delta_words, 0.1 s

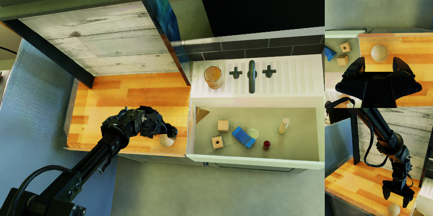R -208 628 150, 1 100 2, -99 1 12, 51. Camera 792, -30 90 32, 95 31 0

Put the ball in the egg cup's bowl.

R left 3 down 6 near 2 tipnear 1 ccw 1 open 1
